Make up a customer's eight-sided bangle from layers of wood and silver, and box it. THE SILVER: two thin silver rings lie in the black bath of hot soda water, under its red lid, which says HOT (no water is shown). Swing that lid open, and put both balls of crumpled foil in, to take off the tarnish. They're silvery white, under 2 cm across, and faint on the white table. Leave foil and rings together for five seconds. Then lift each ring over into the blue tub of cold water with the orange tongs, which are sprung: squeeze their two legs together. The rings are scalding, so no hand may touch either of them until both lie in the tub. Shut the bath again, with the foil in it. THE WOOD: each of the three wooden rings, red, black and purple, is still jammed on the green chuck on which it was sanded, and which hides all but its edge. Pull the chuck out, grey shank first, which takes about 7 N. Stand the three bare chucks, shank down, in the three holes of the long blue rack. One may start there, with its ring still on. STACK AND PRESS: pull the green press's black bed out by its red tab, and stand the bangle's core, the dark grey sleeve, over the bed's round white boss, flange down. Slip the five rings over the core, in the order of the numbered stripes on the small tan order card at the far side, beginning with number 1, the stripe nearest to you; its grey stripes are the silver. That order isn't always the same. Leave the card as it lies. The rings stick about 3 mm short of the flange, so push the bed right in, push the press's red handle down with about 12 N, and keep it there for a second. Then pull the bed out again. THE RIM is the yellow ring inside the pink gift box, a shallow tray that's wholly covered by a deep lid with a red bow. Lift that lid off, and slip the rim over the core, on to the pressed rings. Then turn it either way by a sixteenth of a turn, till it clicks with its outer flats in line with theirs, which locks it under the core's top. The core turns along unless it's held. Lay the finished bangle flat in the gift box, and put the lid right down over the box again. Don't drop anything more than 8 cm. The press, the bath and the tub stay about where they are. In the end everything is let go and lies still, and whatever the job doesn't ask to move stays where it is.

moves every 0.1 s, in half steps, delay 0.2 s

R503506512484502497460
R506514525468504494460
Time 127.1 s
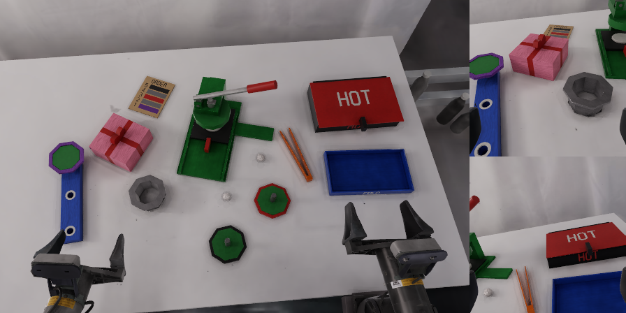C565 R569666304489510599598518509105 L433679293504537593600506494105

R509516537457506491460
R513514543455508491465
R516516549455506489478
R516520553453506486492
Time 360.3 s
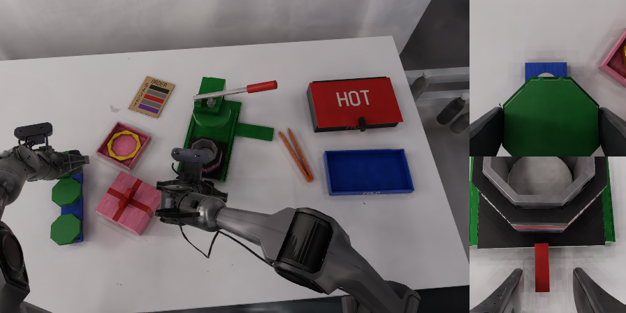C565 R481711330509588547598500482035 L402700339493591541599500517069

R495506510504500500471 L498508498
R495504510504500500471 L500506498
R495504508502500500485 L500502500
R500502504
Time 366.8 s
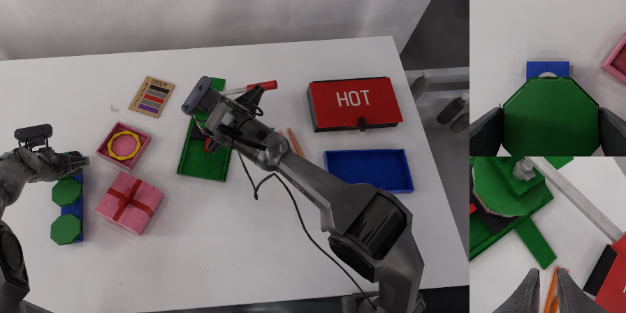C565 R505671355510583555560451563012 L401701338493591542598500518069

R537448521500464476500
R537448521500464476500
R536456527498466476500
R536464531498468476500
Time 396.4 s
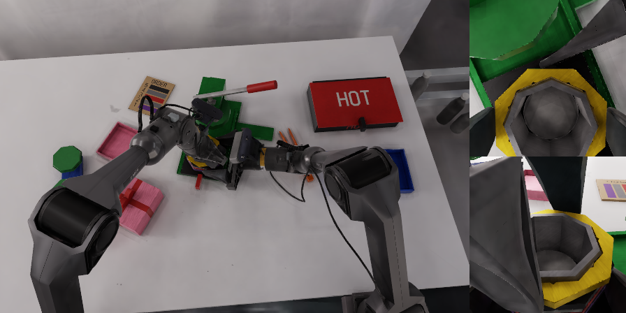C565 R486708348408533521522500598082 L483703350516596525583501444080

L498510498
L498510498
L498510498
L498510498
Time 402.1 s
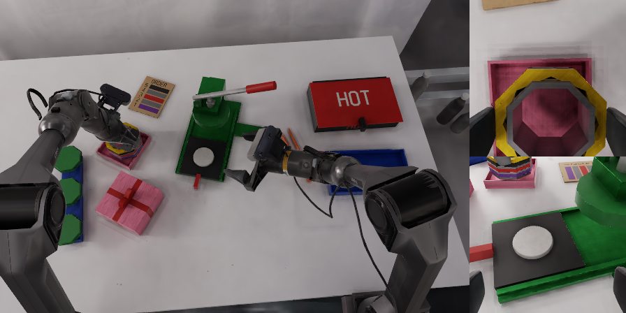C565 R502698345420547537542500591095 L433702358511597523588501453080

L491476509508494497490
L495476508506494496490
L499474508508496499490
L502472506508496499490
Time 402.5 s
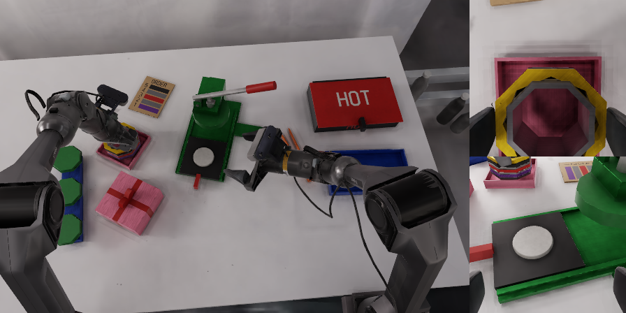C565 R502698345420547537542500591095 L431703359511597524589501454080

L502472506508496497490
L504470506506498496490
L502472506506498498490
L502474506506498498490
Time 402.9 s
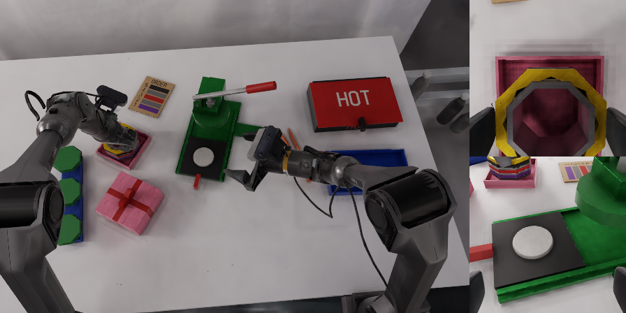C565 R502698345420547537542500591095 L431704359511596524589501455080

L500480504
L500488504
L500496502
hold
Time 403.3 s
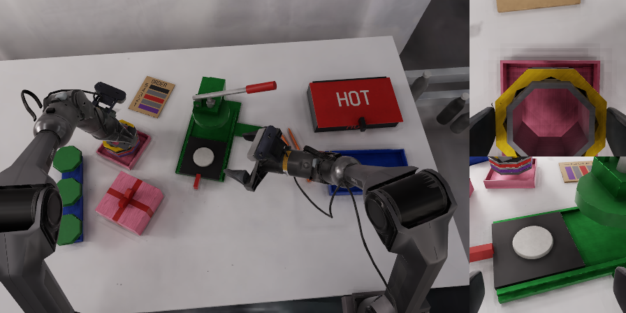C565 R502698345420547537542500591095 L431701359511596526590502456080

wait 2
L500502500
L498506500
L498510498498500500490
L500514498496500500490
L500518496
L500522496494500500490
L500528494492500499490
L500532494492500499490
L500528494492500499490
L500526496496500500490
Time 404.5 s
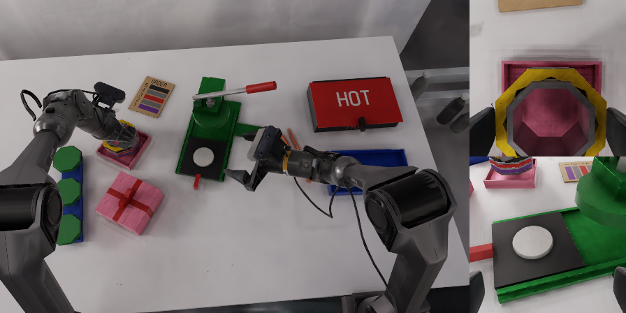C565 R502698345420547537542500591095 L431702359512596526590501456080

L500528498
L500526498
L498524498
L498522496
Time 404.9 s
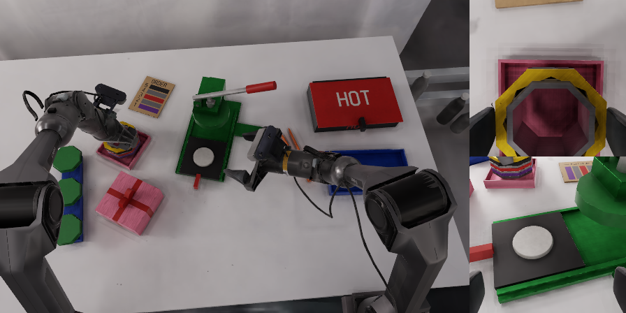C565 R502698345420547537542500591095 L431703360512596525590500457080

L498520496
L500520496
L500520496
L500516496
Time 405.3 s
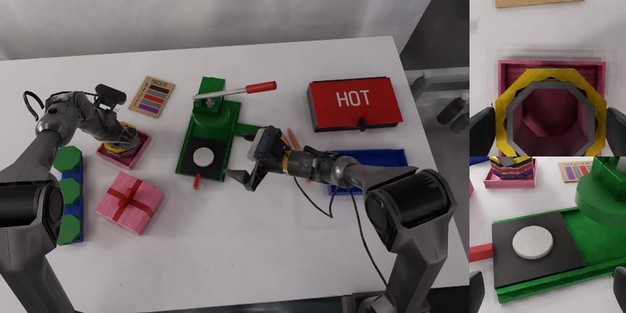C565 R502698345420547537542500591095 L431704360512596525590500457080

L500510496
L500504498
hold
hold
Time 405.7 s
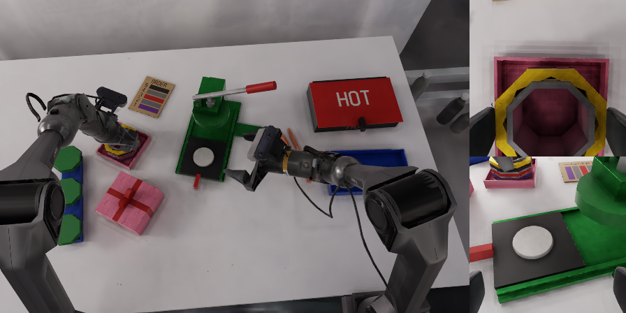C565 R502698345420547537542500591095 L431706359512596524590500457080

L500500500502500500514
L500500498502500500512
L500500498500500500507
L500500496
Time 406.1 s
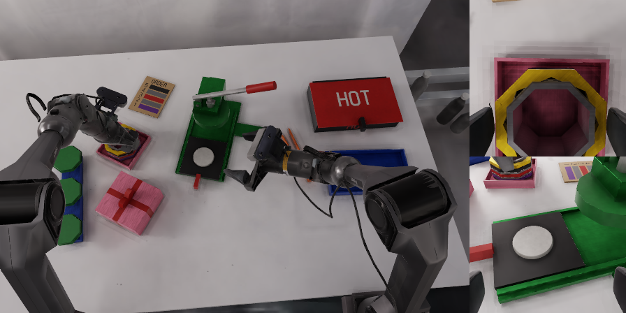C565 R502698345420547537542500591095 L431706359512596524590500457084

L500500496
L500500496
L509472467
L515444437
L520448417498500498500
L523466413498500496500
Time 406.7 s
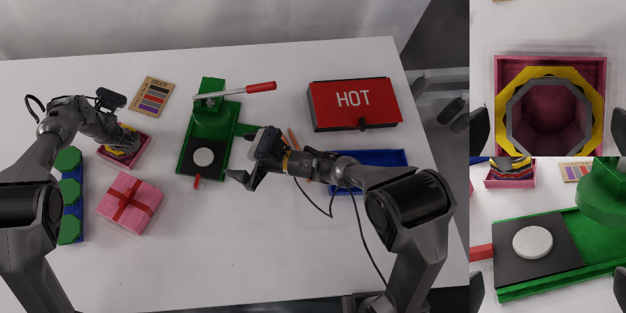C565 R502698345420547537542500591095 L431704357512596525590500457091

L525486412
L518494443
L518492447504500498460
L519490439508498497460
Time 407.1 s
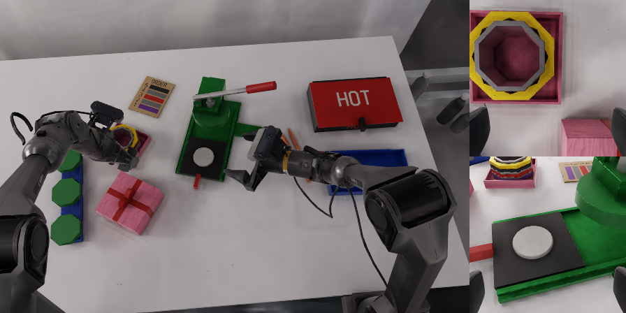C565 R502698345420547537542500591095 L434697343513596524590498457091

L521490431508500497462
L518492449506500498480
L517494459506502498493
L515494463508502499500
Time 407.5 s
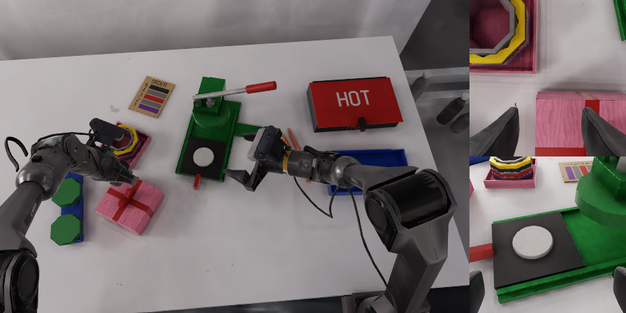C565 R502698345420547537542500591095 L437695332514595527591498458042

L513496465508500499500
L512496471506500498500
L510496477506502500500
L507498482
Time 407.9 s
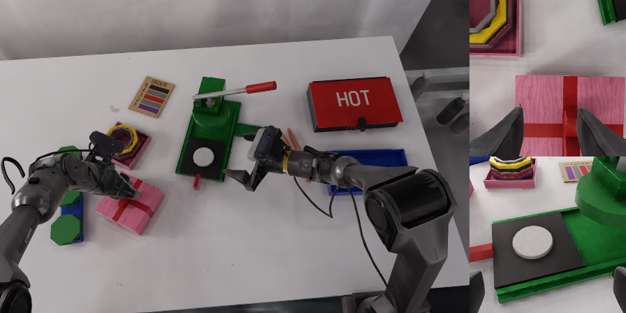C565 R502698345420547537542500591095 L438694325515594530590499457038

L507498484
L507498486504500498500
L507498486
L507500486
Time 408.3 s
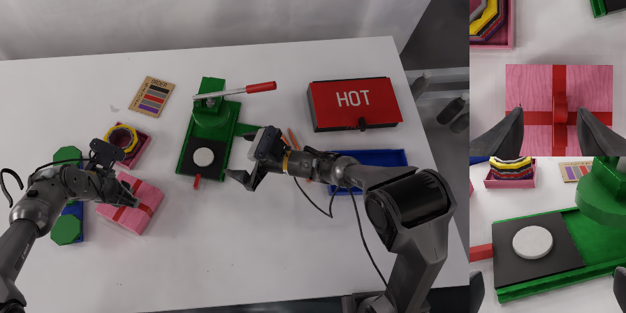C565 R502698345420547537542500591095 L439693321515594531590500456038

L505500492
L504500496
hold
hold
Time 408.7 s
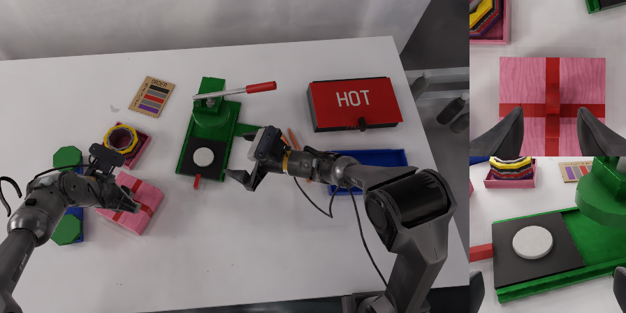C565 R502698345420547537542500591095 L440693319516593532590500456038

hold
hold
hold
hold
hold
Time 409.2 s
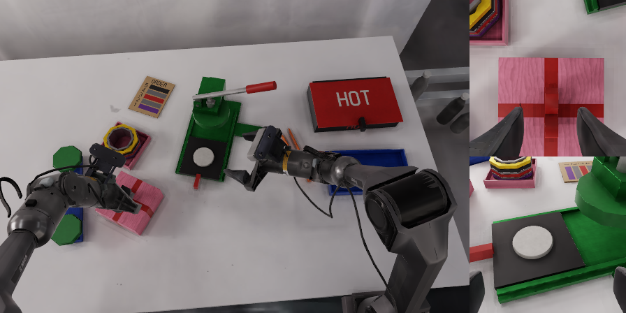C565 R502698345420547537542500591095 L440693319516593533590500456038

hold
L500526500
L502552500
L502558500
L502554498
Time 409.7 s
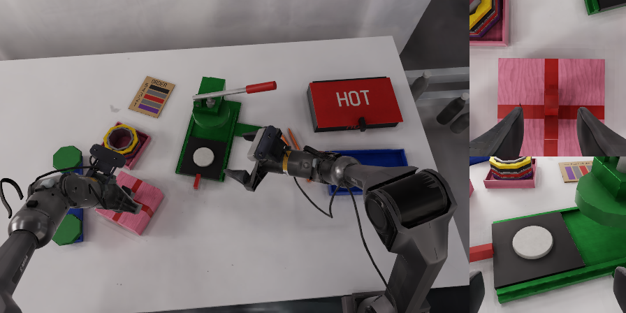C565 R502698345420547537542500591095 L440694319516593534590500457038

L502534500
L500518500
L500510500
L500508500
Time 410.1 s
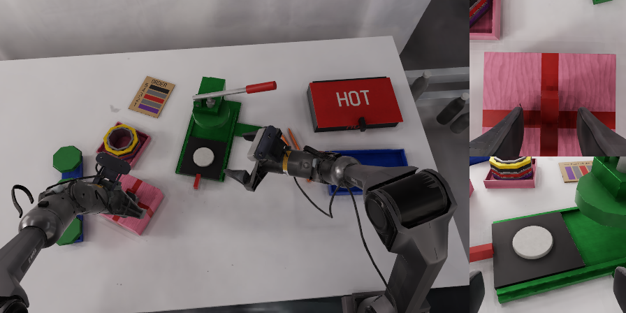C565 R502698345420547537542500591095 L441701319516593534590500457038

L500508498
L500508498
L500506498500502502467
L500504500500502500467
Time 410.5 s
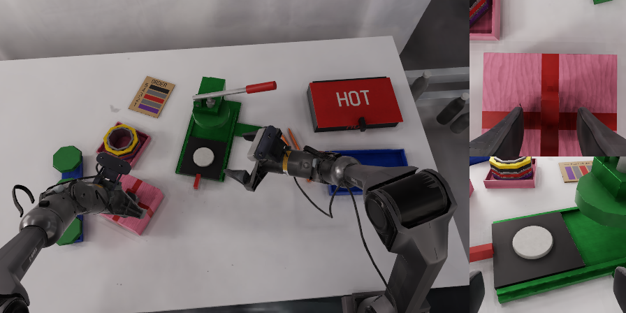C565 R502698345420547537542500591095 L441701319516593534590500457038

L500502500500502500482
L498502500500500500495
L498502498498498500495
L498502498498498500495
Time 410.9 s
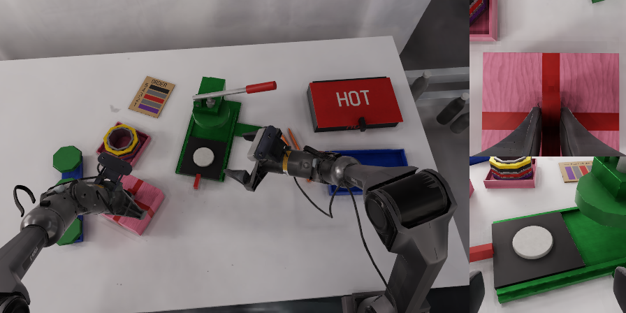C565 R502698345420547537542500591095 L441702319516593534590500456012

L498458500
L498412500500500498490
L490394531
L477396564502500502490
L472430584
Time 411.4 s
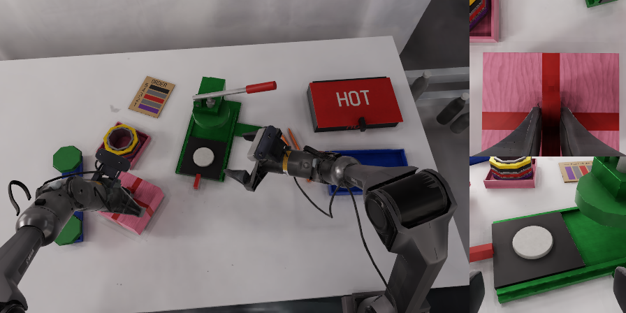C565 R502698345420547537542500591095 L441696319517593532590498456012

L468464584502500504490
L470488574
L478492553
L483490545504506502490
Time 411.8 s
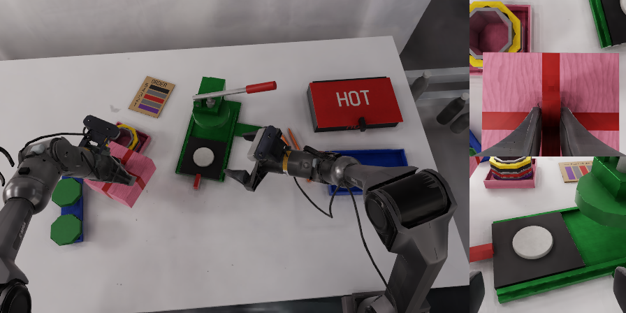C565 R502698345420547537542500591095 L438686332517593533590499457012

L485488541506506502490
L485486541506506500490
L489486537506502500490
L492486531
